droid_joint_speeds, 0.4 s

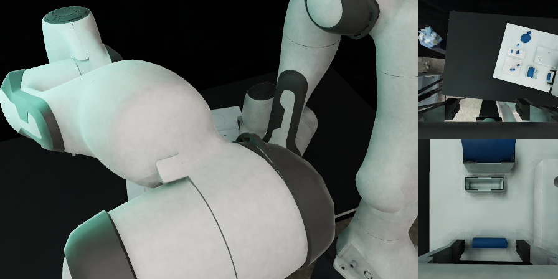R joints 13 21 -1 -160 -21 180 3, 336 -142 27, 0 0 -100, 97 -25 0, 73. L joints 1 -39 -1 -158 0 120 45, 332 249 330, 2 1 -100, 0 -100 -1, 78. Camera -301 328 961, 61 -32 -72, -46 -89 0

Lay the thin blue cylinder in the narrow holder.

[0.00, 0.00, 0.00, 0.00, -0.01, 0.00, 0.01, 0.07, 0.00, 0.00, 0.00, 0.00, 0.00, 0.00, 0.00, 0.00]
